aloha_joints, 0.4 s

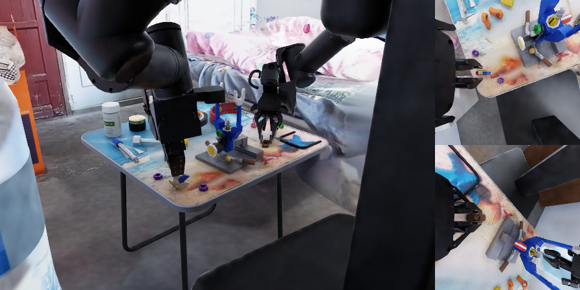R joints -40 -18 69 -17 1 -53 71, 345 -151 18, -40 54 -74, 81 59 0, 19. L joints -21 54 -66 -114 -31 35 -68, 307 204 58, -3 -9 -100, -93 36 0, 22. Camera -349 657 461, 69 -61 -40, -66 -75 0
[-0.371, 0.946, -1.160, -1.998, -0.538, 0.608, -1.192, 0.21, -0.690, -0.308, 1.196, -0.298, 0.017, -0.934, 1.240, 0.18]

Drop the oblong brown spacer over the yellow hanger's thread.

[-0.368, 0.942, -1.162, -1.984, -0.531, 0.586, -1.172, 0.21, -0.690, -0.308, 1.196, -0.298, 0.017, -0.934, 1.240, 0.00]
